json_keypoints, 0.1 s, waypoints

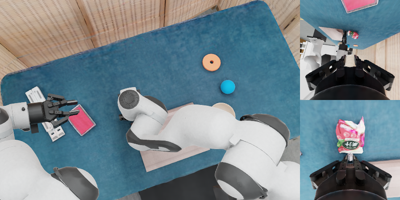R 481 138 22, 0 0 -100, -2 -100 0, 16. L 537 353 223, 1 -93 -36, 99 6 -14, 30. Camera 250 125 1206, 24 -6 -97, -25 -97 0
{"right": {"points": [481.5, 138.7, 142.2, 481.7, 156.2, 22.1, 481.1, 120.0, 22.3]}, "left": {"points": [536.1, 464.4, 266.2, 561.6, 354.1, 219.3, 512.3, 351.0, 226.2]}}

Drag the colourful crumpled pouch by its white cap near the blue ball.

{"right": {"points": [481.6, 138.8, 143.0, 481.5, 148.3, 23.0, 481.2, 128.3, 23.1]}, "left": {"points": [536.1, 464.4, 266.2, 561.7, 354.1, 219.2, 512.2, 351.0, 226.3]}}
